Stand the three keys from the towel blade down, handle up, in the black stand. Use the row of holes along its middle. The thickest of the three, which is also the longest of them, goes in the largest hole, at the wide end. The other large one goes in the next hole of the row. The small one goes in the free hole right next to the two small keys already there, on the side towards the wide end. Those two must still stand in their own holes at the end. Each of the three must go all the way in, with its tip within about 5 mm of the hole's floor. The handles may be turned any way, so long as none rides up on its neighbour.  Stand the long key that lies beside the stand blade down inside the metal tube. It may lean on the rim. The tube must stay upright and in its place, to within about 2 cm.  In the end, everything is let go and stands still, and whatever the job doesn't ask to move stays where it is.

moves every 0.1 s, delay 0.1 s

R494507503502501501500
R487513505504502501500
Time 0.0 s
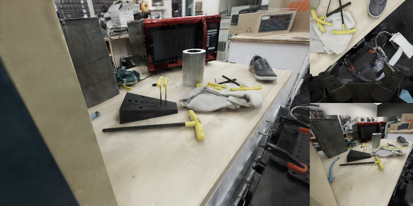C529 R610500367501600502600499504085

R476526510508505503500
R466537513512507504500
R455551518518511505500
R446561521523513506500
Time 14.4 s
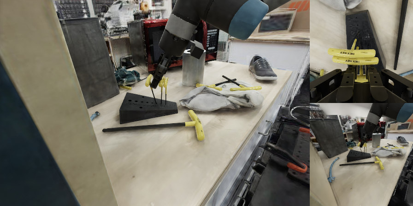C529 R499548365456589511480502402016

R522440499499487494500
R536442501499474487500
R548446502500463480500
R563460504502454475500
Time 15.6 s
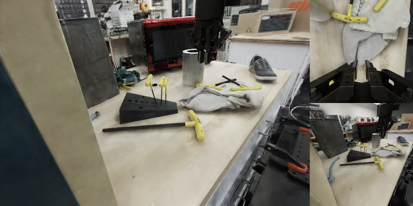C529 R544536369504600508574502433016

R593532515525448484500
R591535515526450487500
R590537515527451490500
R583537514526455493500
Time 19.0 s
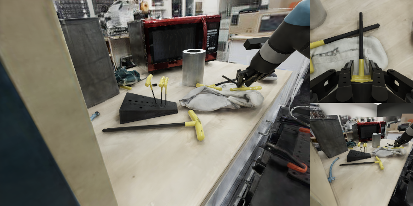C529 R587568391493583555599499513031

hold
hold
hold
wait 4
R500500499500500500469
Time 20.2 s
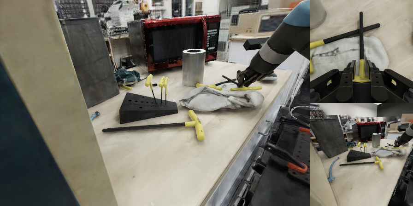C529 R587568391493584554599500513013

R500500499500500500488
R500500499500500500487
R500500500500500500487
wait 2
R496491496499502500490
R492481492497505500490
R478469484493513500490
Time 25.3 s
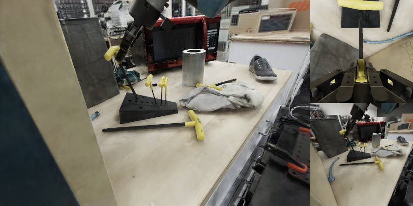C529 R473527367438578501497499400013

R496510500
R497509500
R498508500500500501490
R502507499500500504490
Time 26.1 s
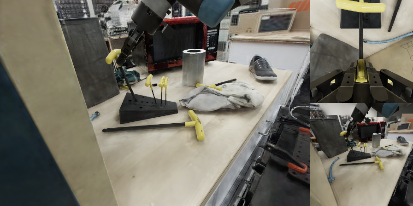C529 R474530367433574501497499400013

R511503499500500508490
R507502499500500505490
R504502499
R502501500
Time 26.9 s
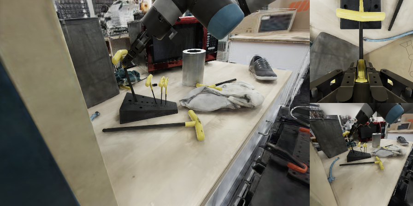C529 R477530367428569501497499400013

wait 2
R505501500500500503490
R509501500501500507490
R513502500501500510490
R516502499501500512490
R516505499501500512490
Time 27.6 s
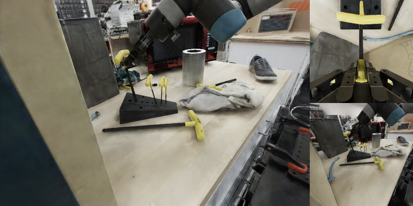C529 R479531367423564502497499400013

R514508499501500511490
R510512499501500508490
R507515499500500506490
R504517500500500503490
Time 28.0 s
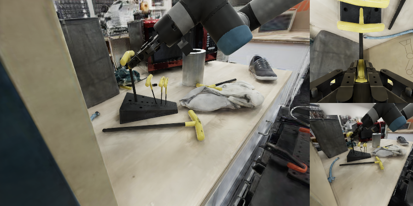C529 R482533366418558502497499400013

R502518500
R500516500
R500514500
R499511500
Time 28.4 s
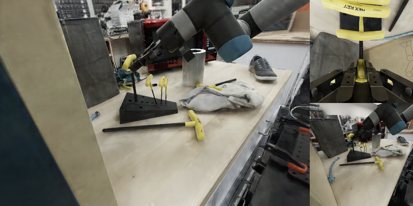C529 R483536366418557502497499400013

R500508500
R500506500
R500505500
R499504500
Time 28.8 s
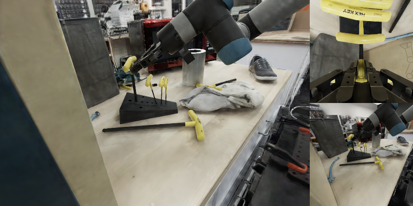C529 R483537366418557502497499400013

R499504500
R499503500
hold
hold
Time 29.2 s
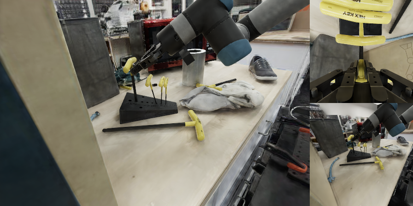C529 R482537366418557502497499400013

hold
hold
R500501500500500500515
R500500500500500500515
R502499500500500500515
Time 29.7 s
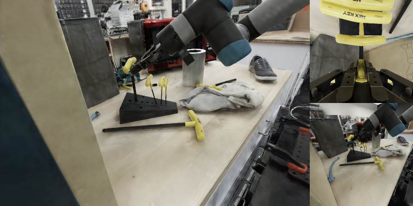C529 R482537366418557502497499400013

R504498500500500500515
R509494500500500500514
R514488500
R520478500
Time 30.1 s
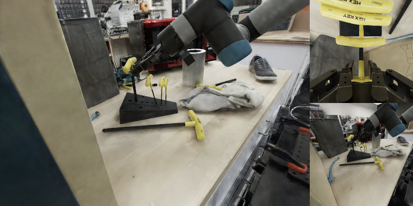C529 R483538366418557502497499400028

R525470499
R537468503501498494500
R548468506501496487500
R563477514503493476500
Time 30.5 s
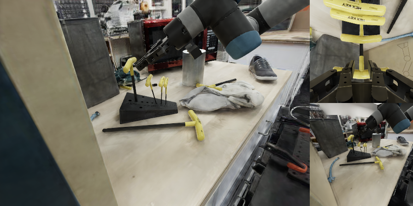C529 R490532367419559502497499400028

R575485521504490466500
R583496528507487458500
R587503533509485453500
R588511536511483450500
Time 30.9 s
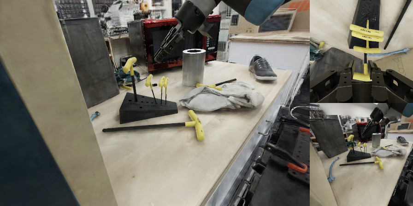C529 R507531373440580498506502400028

R587517539513482449500
R583523539516482448500
R579528540518482448500
R572535537520482449500
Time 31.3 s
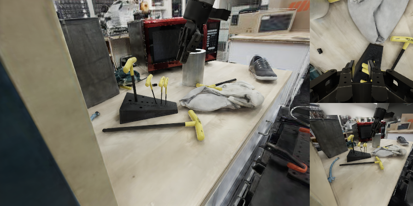C529 R527537382479598503522507403028

R565540533522482450500
R555542527522483455500
R546543522522485459500
R535541516519487467500
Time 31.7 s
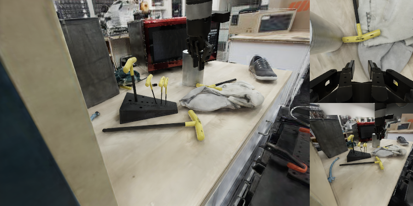C529 R543547390517596520539512409028

R528540512516490474500
R518530507511493483500
R511520504507496490500
R506511502504498495500
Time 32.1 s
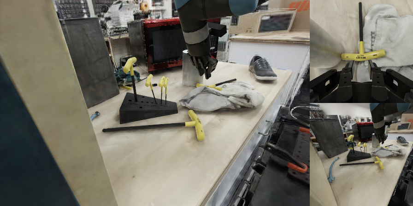C529 R549557392535588533549513414028

R503505500502499497500
hold
hold
hold
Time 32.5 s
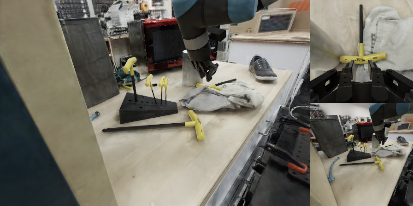C529 R550558392536587535549514414028

hold
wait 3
R507503506
R513507511
R519513516
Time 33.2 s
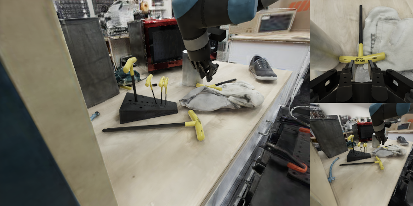C529 R551559393537586535550513414028

R524517520
R523520520
R522522519
R518522515
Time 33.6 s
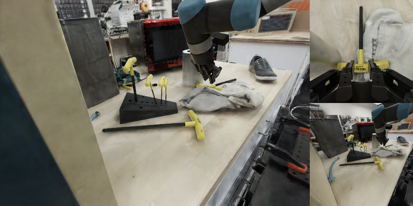C529 R556563397537586535550513414028

R514522513
R510519509
R507515507
R504510505
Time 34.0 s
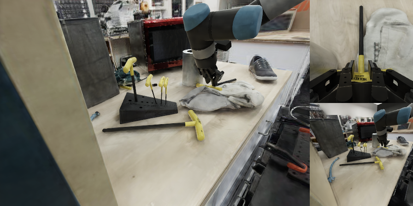C529 R559568399536586535550514414028

R503506504
R502504503
R502503502
R502502502
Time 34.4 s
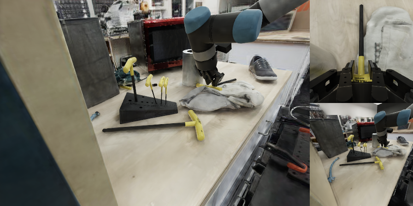C529 R559569400536586535550514414028

R502502501
R501502501
R501502501
R501502501
R501502501
R501502501
R501502501
R501502501
R501502501500500499472
R501503501500500499472
R501503501500500499472
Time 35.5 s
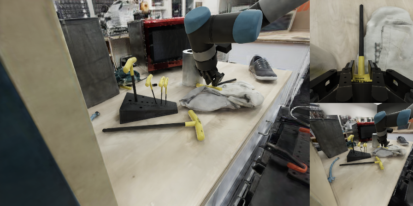C529 R559569400536586535550514414028

R501503501
R501502501500500500481
R501502501500500500485
R501502501500500500485
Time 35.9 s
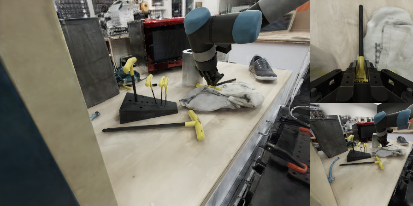C529 R559569400537586535550514414016

R501502501500500500485
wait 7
R500492495499501501490
R500483490498501503490
R493468480495502508490
R486453472492503513490
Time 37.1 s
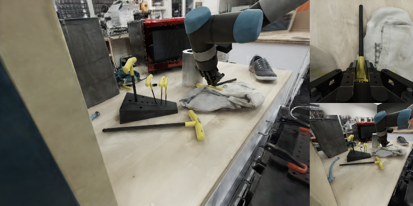C529 R559566398535587533549513414016

R468440469489504520490
R453430468486505526490
R435427475485506531490
R423427482484507533490
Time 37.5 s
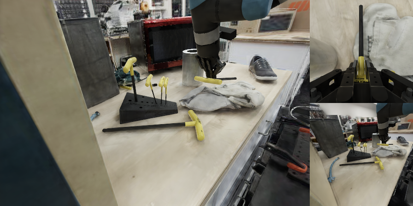C529 R551554391522595524544513411016

R413430491485508535490
R407434499485509535490
R403439505487510534490
R400444509488510533490
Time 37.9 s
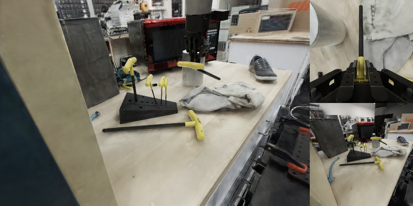C529 R531539389495599511534512407016

R398449512489511532490
R397453514491512532490
R396456514492514532490
R396459513493515531490
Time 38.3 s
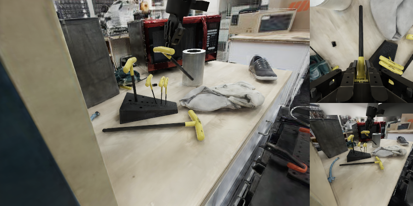C529 R503526392467594504520511403016

R395461509495518531490
R395463504496520530490
R400468489499526528490
R406472475500530527490
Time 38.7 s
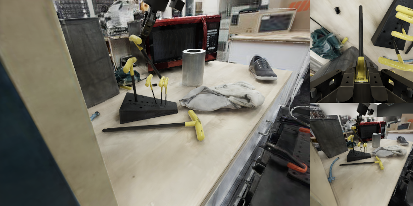C529 R479518393447584509500511401016

R429482455501532521490
R451490439502533516490
R475499435501528510490
R492507434501523505490
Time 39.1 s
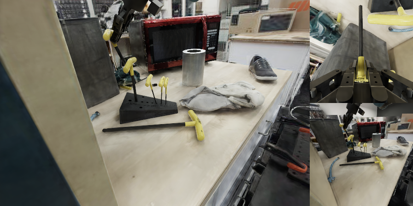C529 R465516382440576523475510404016

R502510444500516503490
R507511454500510501490
R506507469500506501490
R505502481501503501490
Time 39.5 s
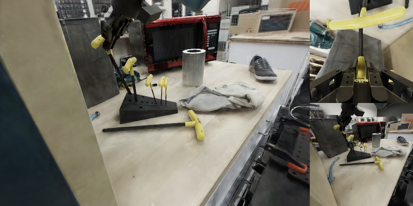C529 R466520369443576531463510408016

R503499490
R502496495
R501495498
R500494499
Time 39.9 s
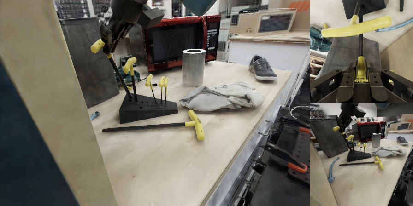C529 R466521367443575532462510408016

R500494500
R500495500
R500497500
hold
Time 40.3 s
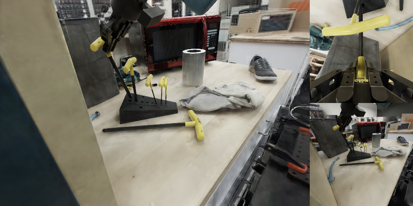C529 R466519367442575533462510408016

hold
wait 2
R500502499498500499490
R501503498
R501504498
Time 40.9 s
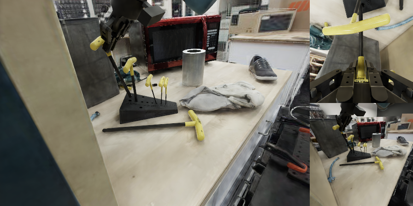C529 R466519366442575532462510408016

R501505499
R500505500
R500507501
R499507501
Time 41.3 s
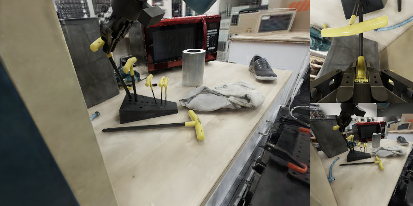C529 R466520366443576531462509408016

R498508501
R497509501
R497510501
R498510501499501501490
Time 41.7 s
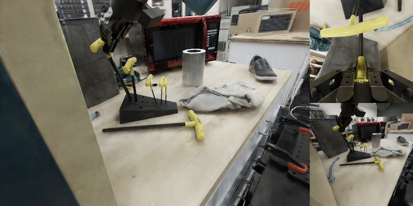C529 R466521366442575531462509408016

R499509501
R504508500499501505490
R508508500500500507490
R515507500500500511490
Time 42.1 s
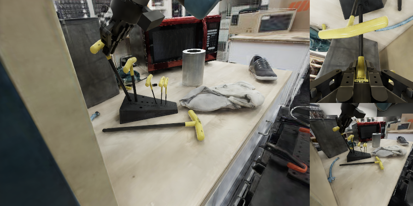C529 R466522366440574531461507408016

R520505500500500513490
R518504500500500511490
R513503500500500508490
R508502501500500504490
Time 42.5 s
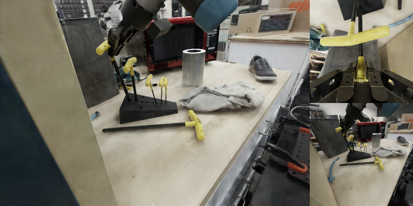C529 R470523366434568532461504408016

R505502501
R503502501
R502502501
R501502501
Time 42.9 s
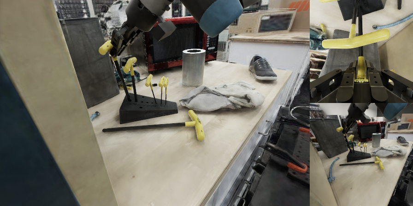C529 R471523366433567532461504408016

R501502501
R500502501
R500502501
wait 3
R503501500500500503490
R507501500500500505490
R511501499501500507490
R513501499501500509490
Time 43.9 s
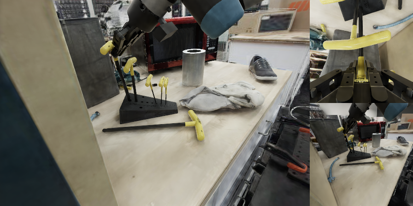C529 R472523366431565532460503408016

R513502498501500508490
R512503498501500508490
R509503498500500506490
R506503499500500504490
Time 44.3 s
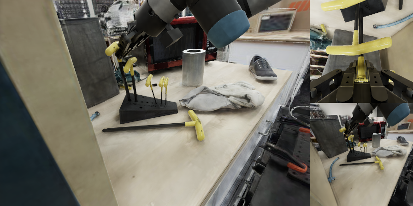C529 R475525366427561532460501408016

R503502499500500503490
R501502499
hold
hold
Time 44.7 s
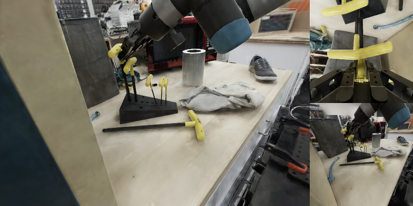C529 R476526366426560532460500408016

hold
hold
hold
hold
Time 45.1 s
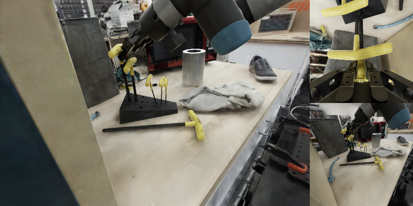C529 R476526366426559532460500408016

hold
hold
hold
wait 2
R500501499500500500514
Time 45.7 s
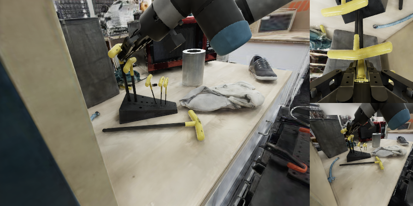C529 R476526366426559532460500408016

R500501500500500500511
R501502500499494494511
R503503500497488489511
R504503500496483484510
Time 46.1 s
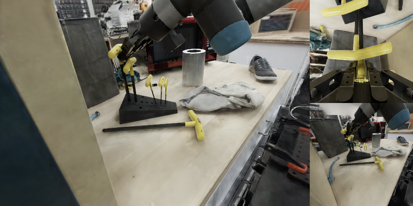C529 R476527366427562529464500407027

R505499501495479481500
R506497502495477479500
R506495502494477478500
R507492502496482483500
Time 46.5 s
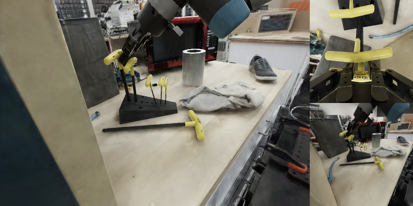C529 R477528366435575513481501402026

R507490502497488489500
R509485501498493494500
R511480501499497498500
R516472500
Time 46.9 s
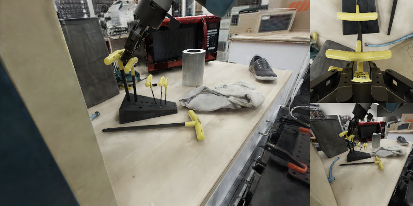C529 R479526366440580506489499401026

R519465500
R531472492501499500500
R541482484
R552505472501498499500
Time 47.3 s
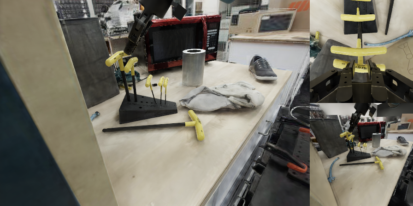C529 R483520364440580506490500401026

R559525462
R561546454500497498500
R560560449500497498500
R553570449500495498500
